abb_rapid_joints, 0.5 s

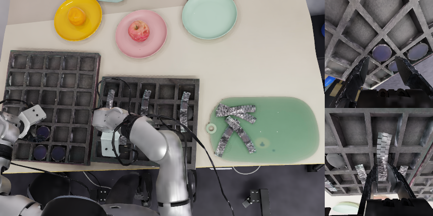R joints -109 -14 98 28 10 -20 68, 262 53 62, -3 1 -100, 6 100 1, 21. L joints -75 83 -81 24 -24 37 -70, 256 351 54, -1 0 -100, -74 -68 1, 57. Camera 147 -203 867, 22 16 -96, 2 -99 -16
T_ROB_R: MoveAbsJ [-109.3,-14.1,98.4,27.9,10.3,-19.7,67.8], vmax, fine, tool0;
T_ROB_R: g_MoveTo 21.4;
T_ROB_L: MoveAbsJ [-75.2,82.8,-80.5,23.9,-23.8,37.5,-69.5], vmax, fine, tool0;
T_ROB_L: g_MoveTo 57.3;

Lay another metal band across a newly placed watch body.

T_ROB_R: MoveAbsJ [-110.3,-14.2,98.3,28.1,10.1,-19.5,67.8], vmax, fine, tool0;
T_ROB_R: g_MoveTo 9.6;
T_ROB_L: g_MoveTo 58.4;
